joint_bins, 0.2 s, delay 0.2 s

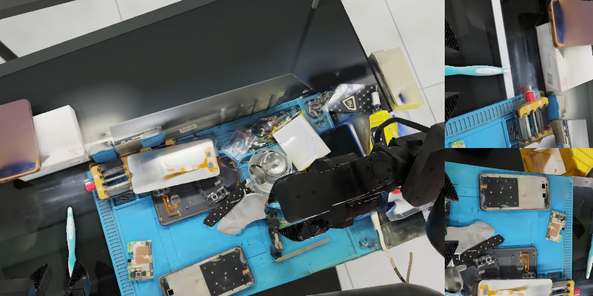R joints 3 -59 42 -145 11 50 53, 193 -98 163, -4 48 -87, 100 9 0, 39. L joints 58 24 3 -132 20 29 7, 189 262 75, 61 -9 -79, -15 -99 0, 40. Camera 149 6 946, 20 -5 -98, -24 -97 0

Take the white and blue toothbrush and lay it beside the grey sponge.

128 128 128 128 128 128 128 97 131 128 131 123 130 131 128 98
